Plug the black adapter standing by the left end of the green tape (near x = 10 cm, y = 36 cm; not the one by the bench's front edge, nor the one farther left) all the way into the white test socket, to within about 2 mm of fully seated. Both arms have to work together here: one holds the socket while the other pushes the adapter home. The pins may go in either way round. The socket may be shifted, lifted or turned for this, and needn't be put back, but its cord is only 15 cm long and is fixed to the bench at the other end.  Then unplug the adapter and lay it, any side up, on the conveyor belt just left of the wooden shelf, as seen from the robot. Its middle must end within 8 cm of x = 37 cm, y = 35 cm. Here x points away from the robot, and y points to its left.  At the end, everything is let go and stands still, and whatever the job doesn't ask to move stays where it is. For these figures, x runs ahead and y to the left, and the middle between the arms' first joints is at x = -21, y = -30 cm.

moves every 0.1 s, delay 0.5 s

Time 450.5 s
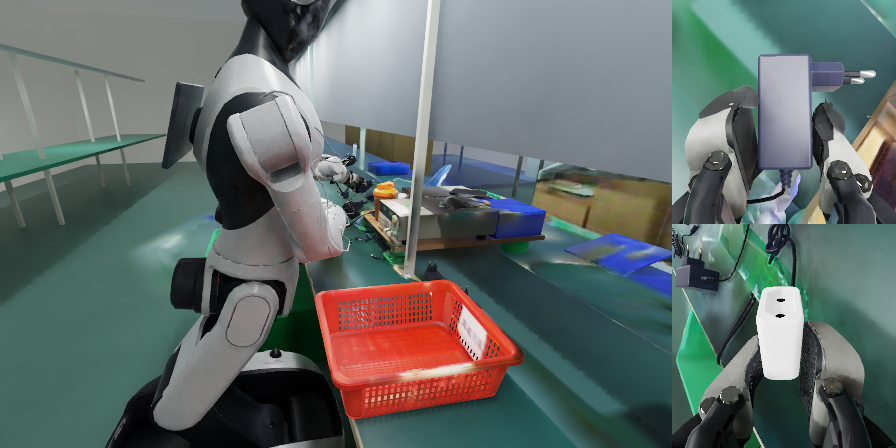C519 R494615568503546589553574459022e487571435 L532587639566545561576462446030e421546574

R503501499 L533527516503508519490
R502501499 L523519511502505513490
R502501499 L516511506502503508490
R502501499 L507505503502501504490
R502501499e504499499 L503503500
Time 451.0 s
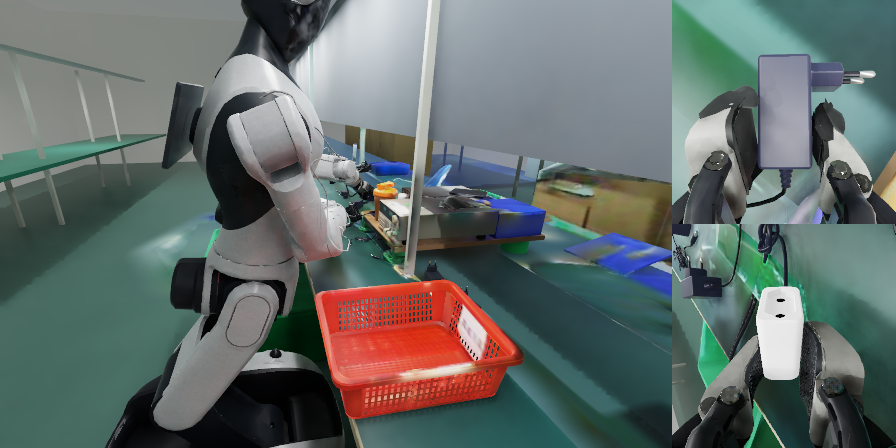C519 R495616567502549587539580454022e487571435 L546602646556563554575488435030e438543580

Re505499499
L499502499
L500502499
L500502499
hold
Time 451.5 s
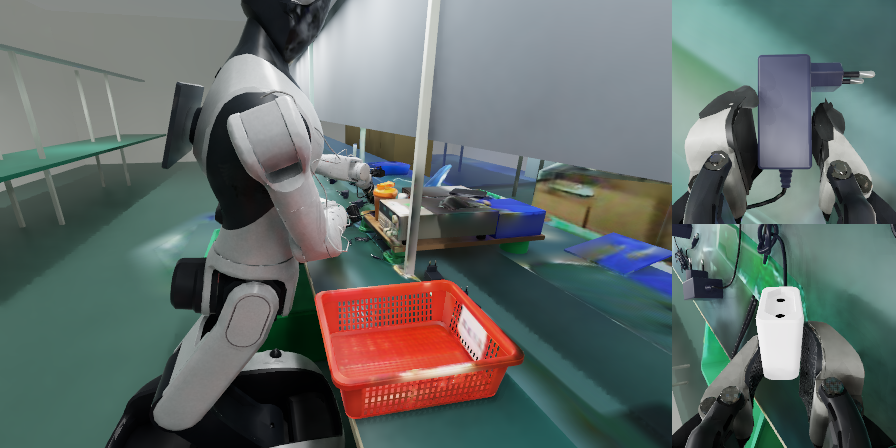C519 R495616567502549587539580454022e487571435 L552608649550569552573498432030e454543580

hold
hold
hold
R501504499498504505490 L503513501
R501504499498504505490e499500501 L503513501e509504495
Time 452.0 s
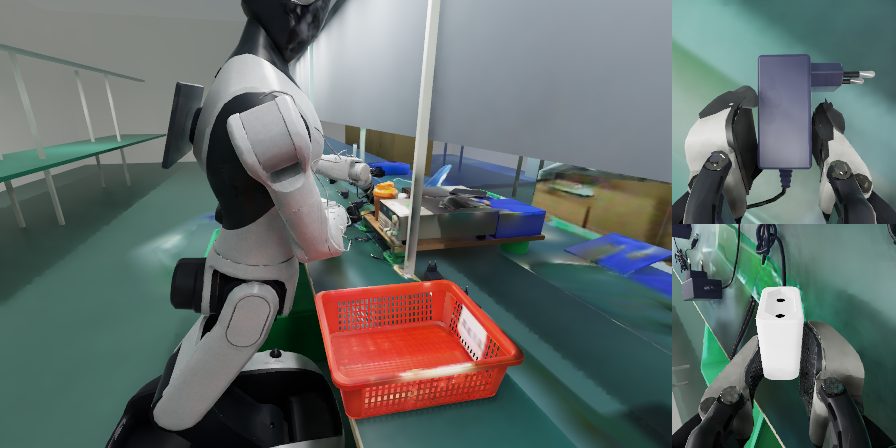C519 R495616567502549587539580454022e488571435 L552608649550569553573499432030e454543580

Re504499500 L501507500e505502498
R500504498498503504490 L504511503
R501505497498503504490e502499500 L504511503e511503495
R500506498498505507490 L504518502
R500504498498504504490e501499501 L503510503e511502495
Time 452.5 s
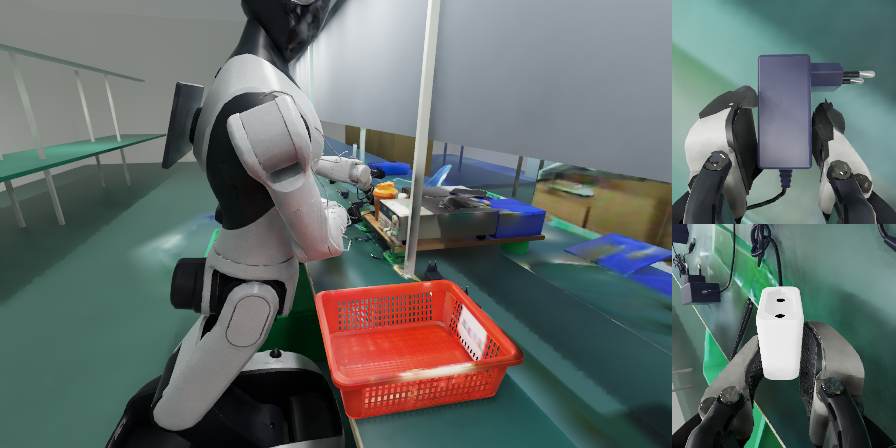C519 R495617567503550586534581452022e488571435 L553612649550569553573500431030e456544579

R500506498497505506490 L503517501
R499504499498503505490e501499501 L503510502e513502494
R500505498498505507490 L502511500
R500504498498504504490e501499501 L502504502e506500498
R499502499e505498501 Le503499499
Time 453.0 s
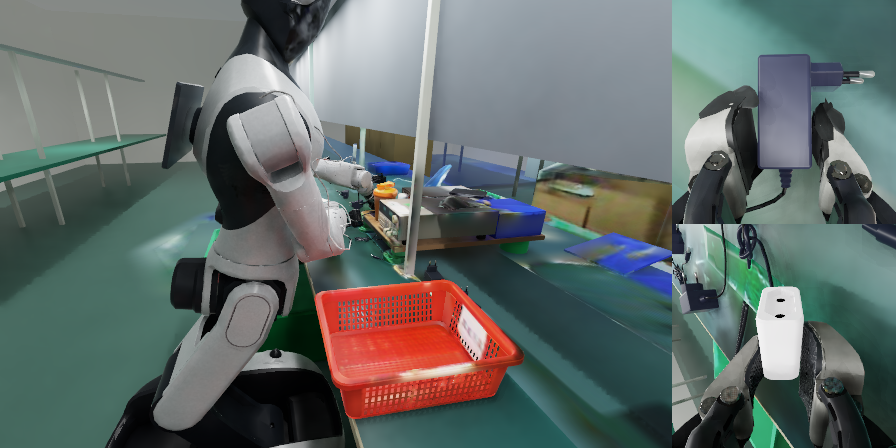C519 R495619566505553584524582447022e488570435 L554618650550569553573500431030e461545576

R500504498498503505490 L501504500
R502505498498503504490e501499501 L501504500e504501498
R501507497497505506490 L500504499
R499504498498503505490e500499502 Le501500500
R499506498498505507490 L500501501
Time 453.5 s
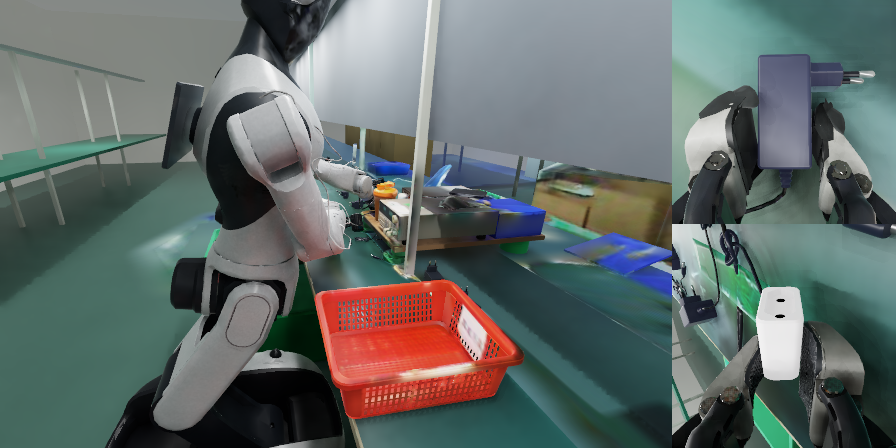C519 R495620565505556583514582444022e488570436 L555622651550569553573501431030e466546574

R500505498498504505514 L500501501499500500529
R499503499498502502512 L500501500499500500529
R499501500499500501509 L500501499499500500525
L500501499499500500507
hold
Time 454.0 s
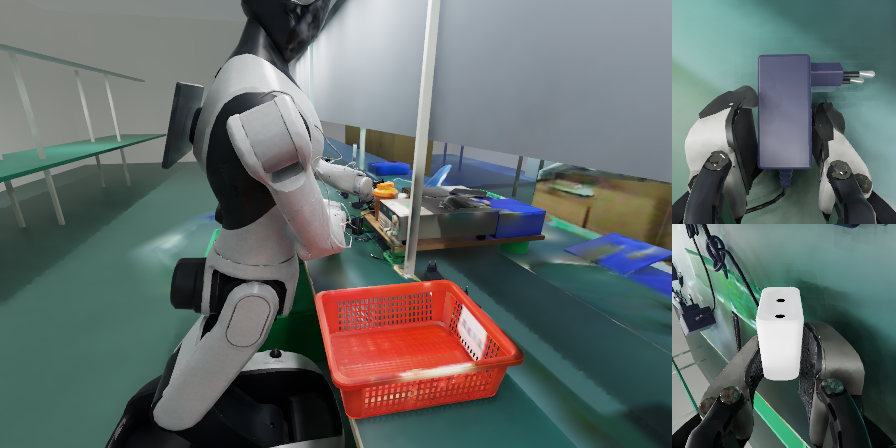C519 R496623564506560580502580440022e488570436 L555623651550569553573500431030e467546573

hold
hold
hold
R499499490 L499495498
R498497481 L497489496
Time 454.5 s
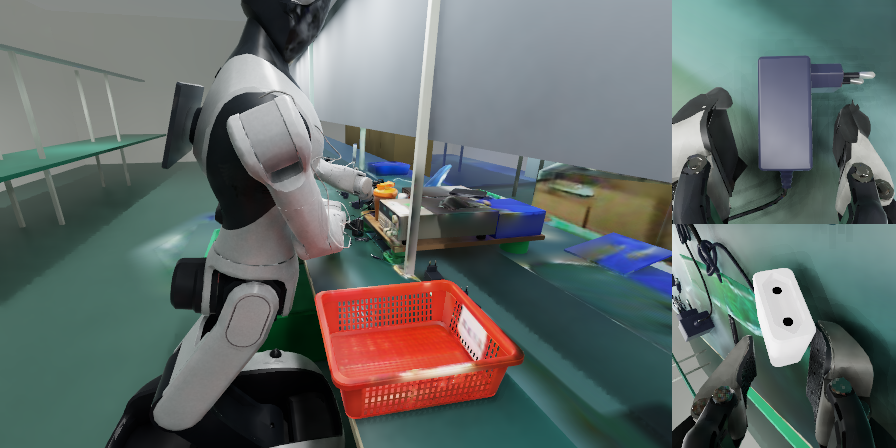C519 R495623564505561579499579439032e488570435 L555623651550569553573500431058e466546574

R497495474 L494477494
R495492471 L491470492
R497483470 L491466490
R499474471 L490466489
R501468477 L490466490
R502469482 L491466490
R501481491e508500490 L495479494
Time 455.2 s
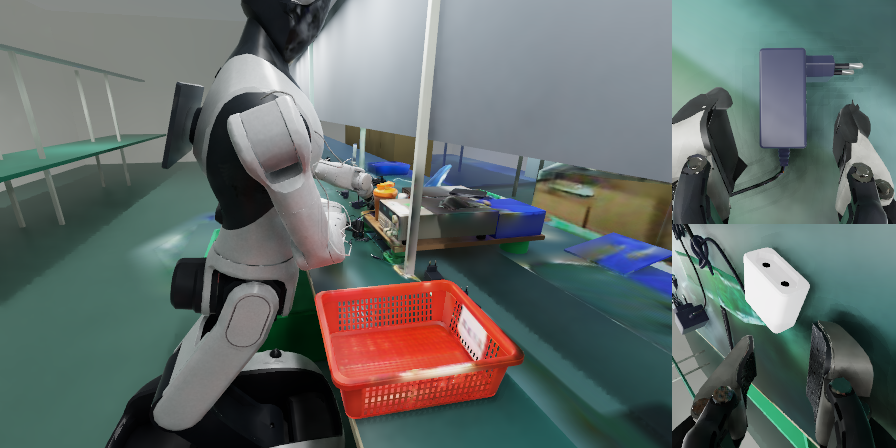C519 R495622554505562579499579438032e489574427 L553616648549570552573499432058e459545577

R500492498e506499496 L499492498
hold
R499498501
hold
hold
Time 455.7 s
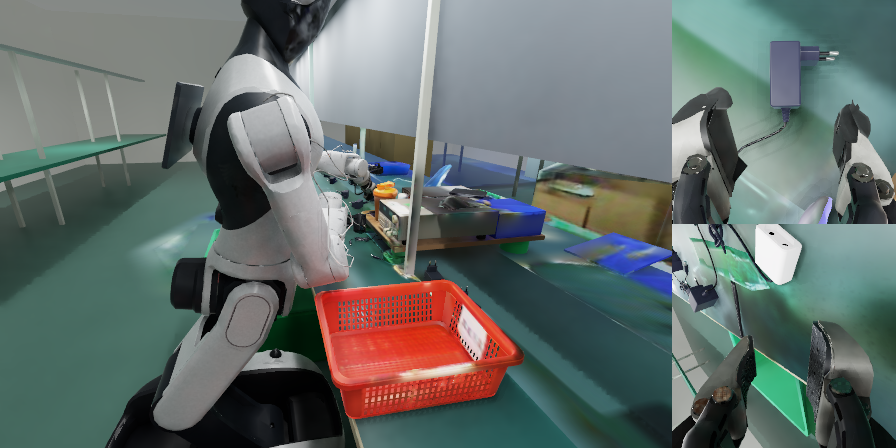C519 R496610543505561579498579439032e490577416 L549601644550569552573499431058e447540582

hold
hold
hold
hold
hold
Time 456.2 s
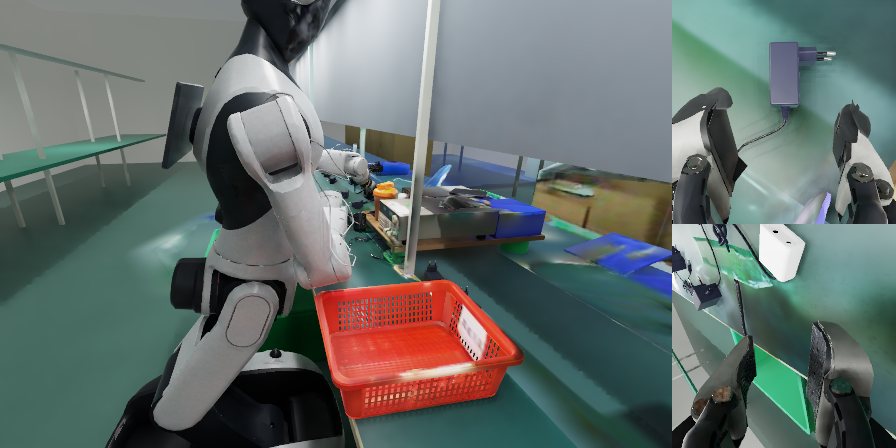C519 R496610543505561579498579439032e492577415 L549601643550569552573500431058e446539583

hold
hold
hold
hold
hold
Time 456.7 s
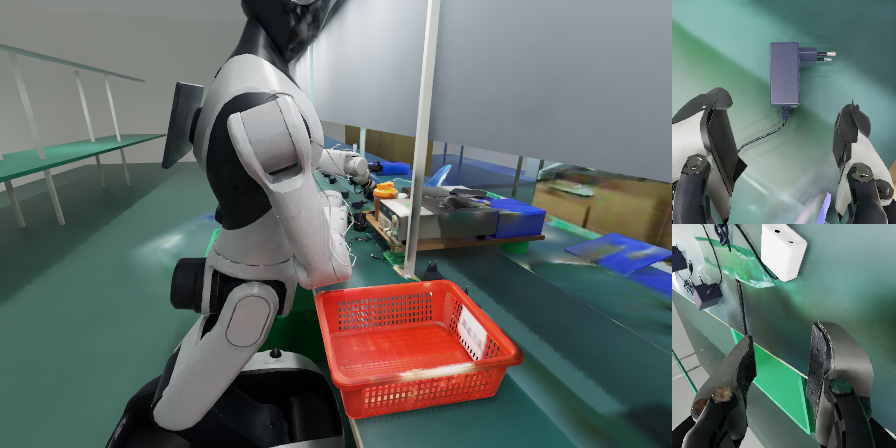C519 R496610543505561579499579439032e492577415 L549601644550569552573499431058e446539583

hold
hold
hold
hold
hold
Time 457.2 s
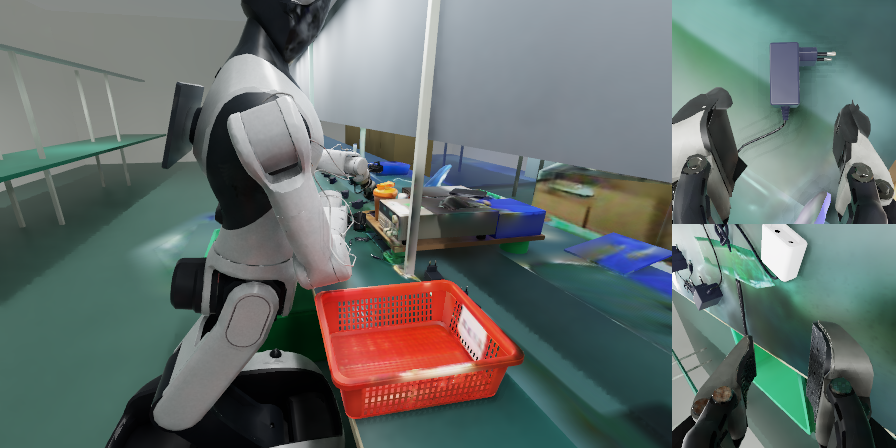C519 R496610543505561579499579439032e492577415 L549601644550569552573499431058e446539583

done
